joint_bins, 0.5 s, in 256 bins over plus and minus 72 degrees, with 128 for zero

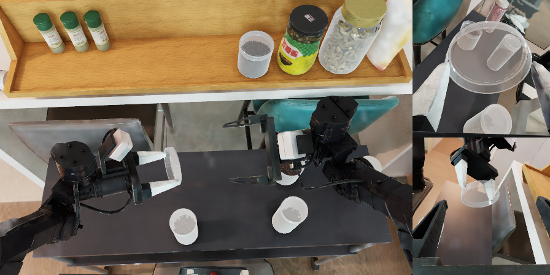R joints 26 103 -58 -33 70 -32, 263 -26 197, -11 99 -7, 91 13 39, 96. L joints -18 93 -28 -44 -51 -10, 263 104 120, 32 -92 -22, -85 -38 37, 78. Camera 6 15 776, 45 1 -89, 2 -100 -1

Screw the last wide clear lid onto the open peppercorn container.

129 134 123 118 132 128 244 127 132 123 94 117 110 95
